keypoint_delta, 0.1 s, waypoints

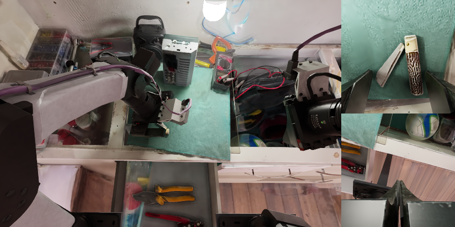R 254 395 121, -9 94 32, 97 1 26, 0. L -59 549 215, 39 91 -9, -20 -2 -98, 83. Camera 568, 0 91 41, 100 0 0

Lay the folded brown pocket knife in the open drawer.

R501499501498500499498501499 L500504498513501557491499443
